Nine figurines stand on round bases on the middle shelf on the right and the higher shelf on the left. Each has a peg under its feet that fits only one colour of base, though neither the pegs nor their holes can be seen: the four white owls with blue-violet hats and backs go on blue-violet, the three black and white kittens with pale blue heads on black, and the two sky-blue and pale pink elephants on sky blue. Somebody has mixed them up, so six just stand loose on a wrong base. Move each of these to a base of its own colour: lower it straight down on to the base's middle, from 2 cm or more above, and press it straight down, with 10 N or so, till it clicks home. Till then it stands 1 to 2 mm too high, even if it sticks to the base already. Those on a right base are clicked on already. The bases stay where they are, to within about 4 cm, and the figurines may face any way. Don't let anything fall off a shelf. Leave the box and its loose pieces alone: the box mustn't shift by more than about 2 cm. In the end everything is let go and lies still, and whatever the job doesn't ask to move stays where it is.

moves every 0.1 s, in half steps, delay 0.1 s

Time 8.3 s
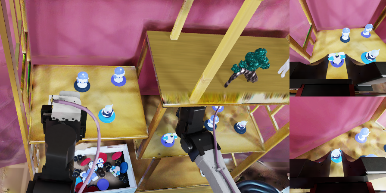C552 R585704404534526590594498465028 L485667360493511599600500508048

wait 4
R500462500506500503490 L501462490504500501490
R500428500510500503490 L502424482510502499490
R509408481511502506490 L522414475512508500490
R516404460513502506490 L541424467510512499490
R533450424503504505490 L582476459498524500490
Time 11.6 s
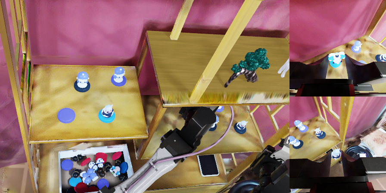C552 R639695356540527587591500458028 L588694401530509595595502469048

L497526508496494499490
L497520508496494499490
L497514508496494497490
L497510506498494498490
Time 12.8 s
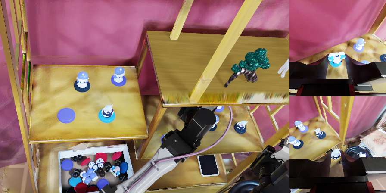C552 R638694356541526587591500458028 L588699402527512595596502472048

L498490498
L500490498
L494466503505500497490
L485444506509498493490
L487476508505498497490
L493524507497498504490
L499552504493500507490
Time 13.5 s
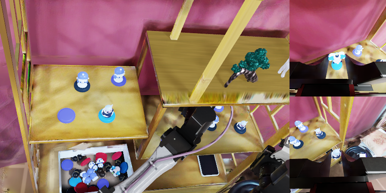C552 R638694356541526587591500458028 L586692403526507596596499474048

L500558500493500507490
L496540497
L493518493
L493526493498500502490
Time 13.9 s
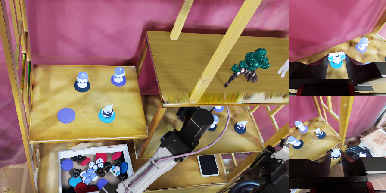C552 R638694356541526587591500458028 L588704404526512596596502474048

L495540495495500505490
L496574497488502513490
L500614500481502520490
L500648500474502527490
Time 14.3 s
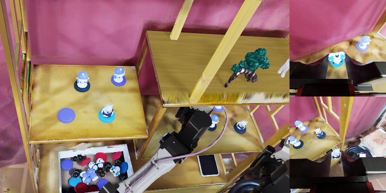C552 R638694356541526587591500458028 L588706404526510596596501474048

L502678500467502532490
L502682500467502532490
L502688500465502534490
L500616500477502523490
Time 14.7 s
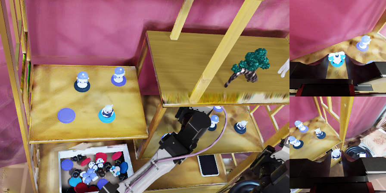C552 R638694356541526587591500458028 L588705404526510596596500474048

L498546498488502511490
L495516495493502507525
L493482491500502502525
L493456491505502497520
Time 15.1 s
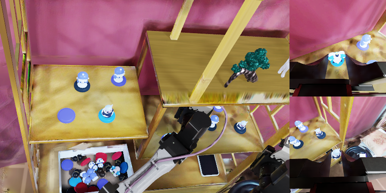C552 R638694356541526587591500458028 L587707404526513596596502474071

L493426493509502491500
L489436480507502495500
L486466470500502502500
L486476442495510505500
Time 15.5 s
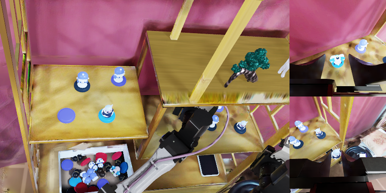C552 R638694356541526587591500458028 L587701403526510596596500474071

L489462416495518505500
L511442403498528500500
L545436395503536496500
L577438410507540493484
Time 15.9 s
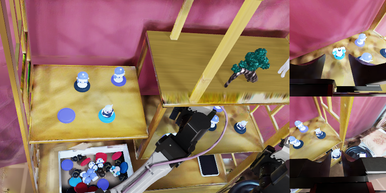C552 R638694356541526587591500458028 L585695393532512594595501468071

L595448428507540493484
L583464453506532497491
L567476469506526499500
L549532483497518510500
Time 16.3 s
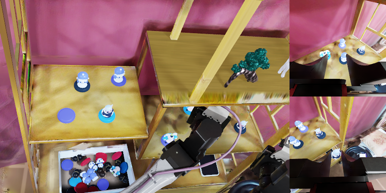C552 R638694356541526587591500458028 L596685385545504589589497455056

L538572491492514517500
L529566492492512515500
L524550489494510511500
L522538489497510510500
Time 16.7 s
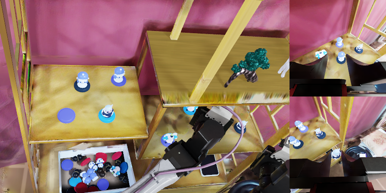C552 R638694356541526587591500458028 L598690385547508588588498453056

L522536489497510510500
L522534489497510508500
L522532489497508508500
L517526490497508508500
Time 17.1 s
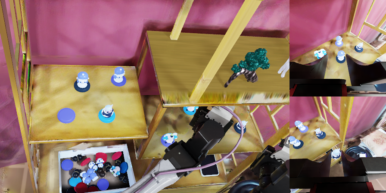C552 R638694356541526587591500458028 L599693385549510587587499451056

L511514493499506506500
L506512497
L502510500
L500506500
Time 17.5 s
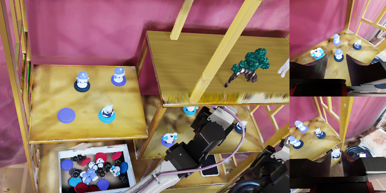C552 R638694356541526587591500458028 L601694384551511585586501449056

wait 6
L502478502503498494500
L504456503508498489500
L509462507508498489500
L513468512508498489500
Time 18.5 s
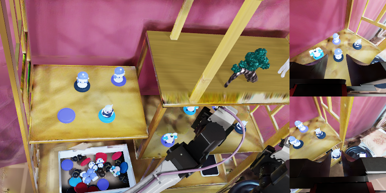C552 R638694356541526587591500458028 L602694384551511585586501448056

L514480518507498491500
L517492523505498491500
L515496524505500493500
L511494526505498493500
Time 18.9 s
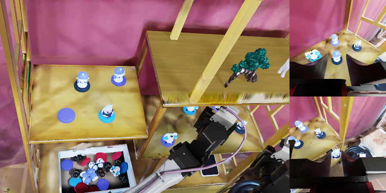C552 R638694356541526587591500458028 L605698387551511585586501448056

L505484523507498491500
L503478521508498489500
L500496514503500494500
L499522510498500502500
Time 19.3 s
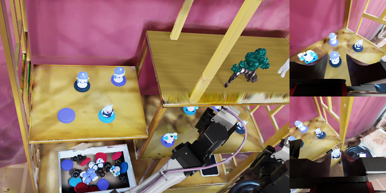C552 R638694356541526587591500458028 L608701389551510585586501448056

L499518510
L497512510
L495498509
L493494509
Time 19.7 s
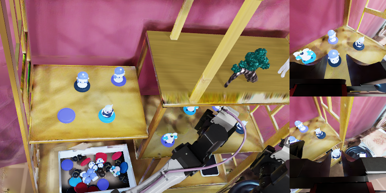C552 R638694356541526587591500458028 L608704389551512585585502448056

L493494507502498498460
L493494507502498498460
L493492507503498496475
L493492507500498498485
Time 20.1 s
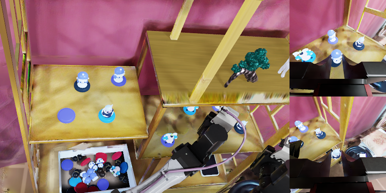C552 R638694356541526587591500458028 L608705389551512585585502448030

L493492507500498498485
L495492503500498498485
L495492503
L495492503
L496492501
L498492500
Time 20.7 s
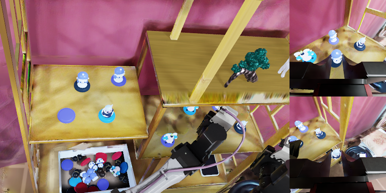C552 R638694356541526587591500458028 L607705390551512585586502449030

L499452496505500495490
L495414493507500491490
L483424479505500493490
L472458468503500496490
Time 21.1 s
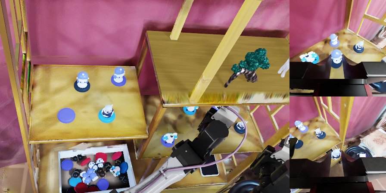C552 R638694356541526587591500458028 L606696389551509585586501449030

R487476508505496497490 L449488445
R475450517509492493490 L430472424
R450450544509484493490 L407448398505498493490
R430452565509478495490 L393434382507496491490
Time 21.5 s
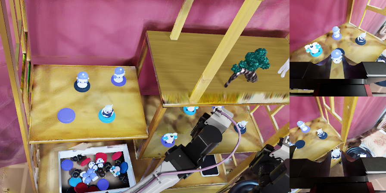C552 R635691359537524590593499463028 L597701382550515585586503449030

R409466588506472497490 L378444374505496491490
R401474603504470501490 L377460368505496493490
R401482605502470500490 L372478377503494494490
R405480600504472501490 L368486389503494496490
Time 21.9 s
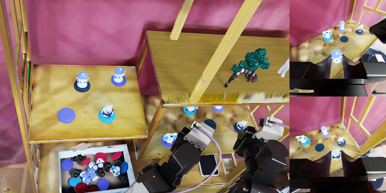C552 R617690376516523596599499484028 L576695362549513586586502450030

R422486582504478501490 L358492400503494496490
R432482567506482499490 L350496405503494496490
R455510546500488500490 L354498419503494496490
R473538533492490501490 L358500434503494496490
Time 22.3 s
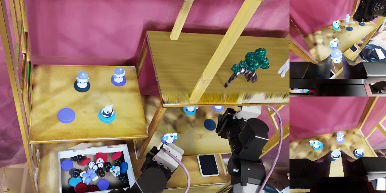C552 R605692388504524597600499496028 L552694346547512587588502452030

R487532518494494501490 L382504451
R488526511494496501490 L407510459
R489512507 L442514470
R489506507 L465516475500508502490
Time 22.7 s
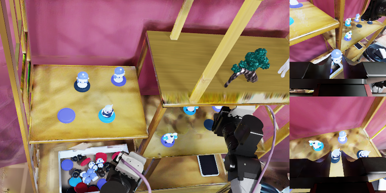C552 R605695390504526596600499496028 L532692340542509590591500458030

R489506507 L492520485498508502490
R489506507 L507522495497508504490
R489506505 L510522497497506504490
R492502503 L506520497
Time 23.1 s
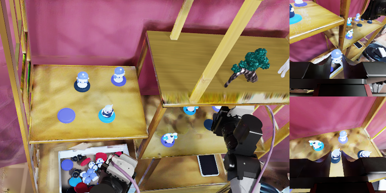C552 R605696390503527596600499497028 L530692339544509589590500456030

R496500501 L505518497
L505518497
L505518497
L505518497
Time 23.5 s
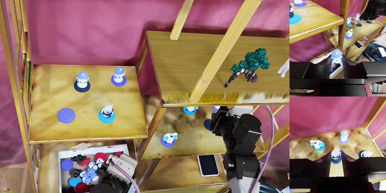C552 R604696390502527596600499498028 L531693339544510589590500455030

L504512499
L502504498
hold
hold
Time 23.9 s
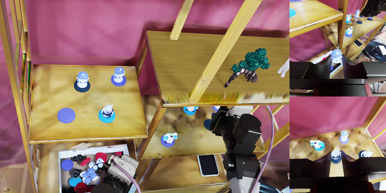C552 R604696390502527596600499498028 L531695339545512588589500454030

L500496498
L500496498
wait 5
R493496493502498498490
R486494486504496499490
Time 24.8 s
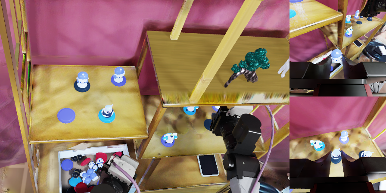C552 R604696391502527596600499498028 L531695338545511588589501454030

R488500486
R494506485
R500512488
R499522490
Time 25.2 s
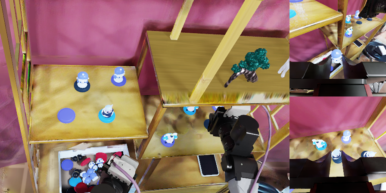C552 R602698390501526597600499500028 L531695338545511588589501454030

R499524490
R500522488
R501532492496500499490
R501542494492500501490
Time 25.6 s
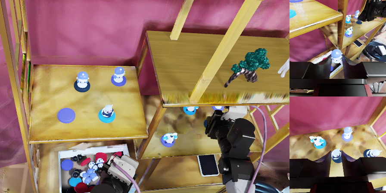C552 R602703390500527596600499500028 L531695338545511588589501454030

R501560494486500500490
R501582494478500501490
R501602492470500500490
R501620490464500501490
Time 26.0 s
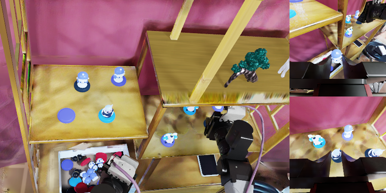C552 R602704391500526597600499500028 L531695338545511588589501454030

R502624488462500501490
R502620488464500501490
R502570488478500501490
R503522492490500501490
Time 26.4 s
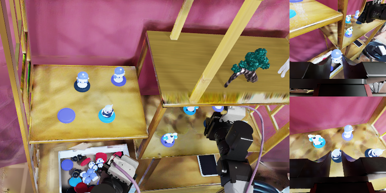C552 R602704391500525597600499500028 L531695338545511588589501454030

R503506492494500499530
R503488494498500500530
R503460496506500499522
R503424496514500498500
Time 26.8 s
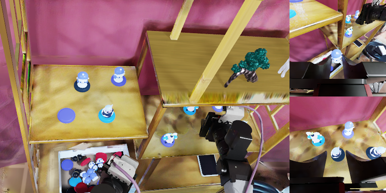C552 R602705390500528596600499500057 L531695338545511588589501454030

R501418480514500498514
R499428465512500500514
R480472439504492501508
R461498416502484500500
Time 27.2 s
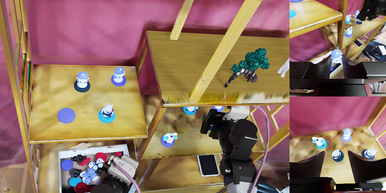C552 R601697387500524597600499500071 L531695338545511588589501454030

R426504391508472501500
R402512379510464501500
R390506390514462502500
R394502405516466502500
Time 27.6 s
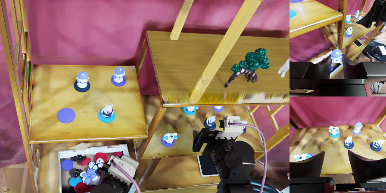C552 R585696368480516597598499520071 L531695338545511588589501454030

R410508435512478504500
R429508460510492503500
R458516486504504503500
R478524499500510500500
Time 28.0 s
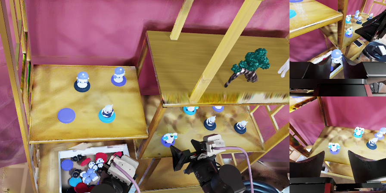C552 R567695357462508592593499538071 L531695338545511588589501454030

R501518506498514498500
R511516506498512498500
R515512506498510498500
R512510504498508498500
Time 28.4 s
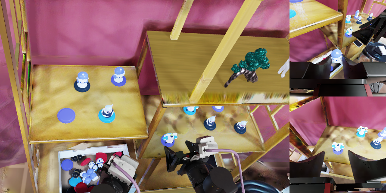C552 R566697358465507593594499535071 L531695338545511588589501454030

R510508501498506500500
R510508501
R506508501
R506504501
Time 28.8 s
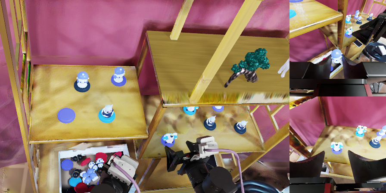C552 R567697358467508594594499533071 L531695338545511588589501454030

R504502501
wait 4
R496504512
R491510523
R485516538
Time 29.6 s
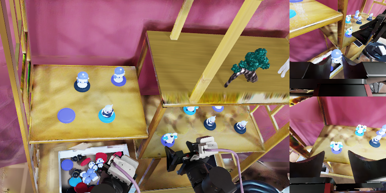C552 R567697359468507594595500532071 L531695338545511588589501454030

R479528548
R480532546
R481530536498496498500
R485520524498494498500
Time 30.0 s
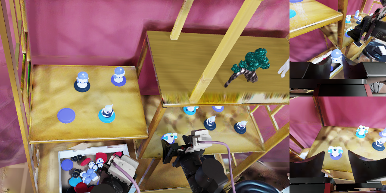C552 R564702367470509595595499530071 L531695338545511588589501454030

R488516516498494498500
R491504509
R493502505
R494502503
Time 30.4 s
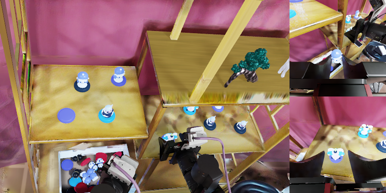C552 R564704369470510595595499531071 L531695338545511588589501454030

R494502503
R494502503
R494502503
R494502503500496498460
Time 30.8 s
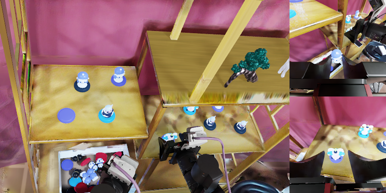C552 R563704369469509595595499531071 L531695338545511588589501454030

R496502501500498498460
R498500500500498498465
R500498500500500500471
R500498500500500500471
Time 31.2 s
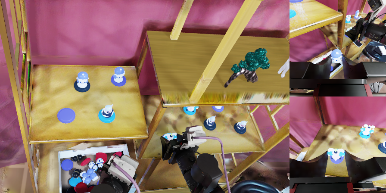C552 R563705369468510594595499533048 L531695338545511588589501454030

R502498500500500500471
hold
hold
hold
hold
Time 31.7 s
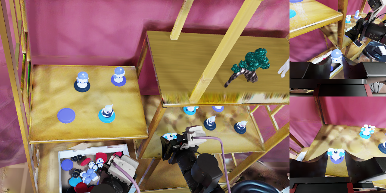C552 R563705369467510594594499533048 L531695338545511588589501454030

R502460498506500503490
R503422496509500505490
R518404486511504506490 L512474504505496495490
R536402477513508508490 L525448506509494491490
R570428463509518505490 L562448519507484491490
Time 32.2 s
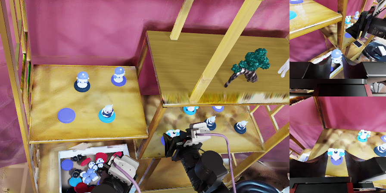C552 R565696368469508595595499532048 L533692338546508589589500454030

R595442453509526505490 L588458534505474493490
R621474444504534503490 L599482560499466496490
R637502442500540500490 L590494577496458497490
R636480438506540501490 L579490598498458498490
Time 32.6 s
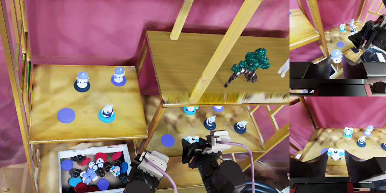C552 R584693360486509599599499514048 L553691347537508592593500463030

R620456436512534502490 L570470607503460492490
R588456446512522500490 L548476606503468494490
R561460454510514497490 L533490595503478496490
R530496472500502498490 L512496570503486496490
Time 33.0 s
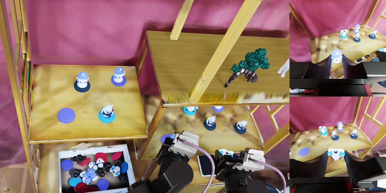C552 R606690351511505599599499489048 L565691363523508597597500477030

R514524486494496501490 L508494547503492494490
R500522498494492501490 L503514523498496500490
R491518505496492501490 L502534514495498505490
R487510504498492500490 L501532510495498505490
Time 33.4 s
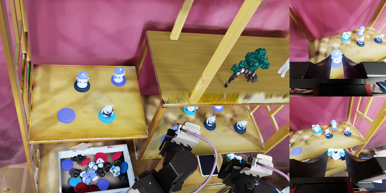C552 R609692350512507599599499488048 L566692367520508598598500480030

R492510503 L501530510495498505490
R494508503 L501522510495498503490
R496506501 L499518510
R496504501 L499518510
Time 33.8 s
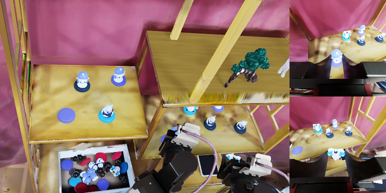C552 R609693350511508599599499489048 L566694368520509598598501480030

R494504501 L501518510
R496504501 L501516506
L502510502
hold
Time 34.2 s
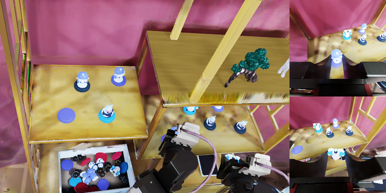C552 R608694351510509599599499490048 L566696369519510598598501481030

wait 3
L495502505
L491506509
L491506505502498500490
L494506499502500498490
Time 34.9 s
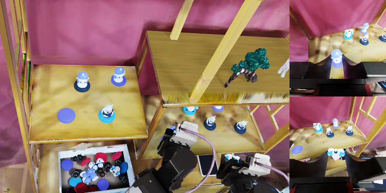C552 R608693351510508599599499490048 L565697370517511598598502482030

L499510496
L499516494
L501522496
L502524498500502500490
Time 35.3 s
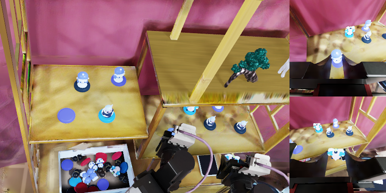C552 R608693351510508599599499490048 L565702370517511598598502482030

L500530498500502502490
L502536498497502504490
L502558498492502511490
L502586498485502518490
